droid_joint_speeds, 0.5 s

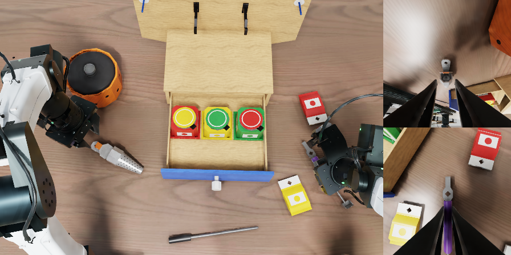R joints -7 78 25 -15 -17 -34, 254 -237 30, 40 24 -88, 49 -87 -1, 14. L joints 10 109 73 -64 11 -49, 301 274 73, -12 -23 -96, 88 -48 0, 33. Camera 11 34 915, 35 2 -94, 1 -100 -2

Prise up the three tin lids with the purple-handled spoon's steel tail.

[0.00, 0.06, -0.04, 0.10, 0.00, 0.00, 1.00, 0.00, 0.00, 0.00, 0.00, 0.00, 0.00, 0.62]
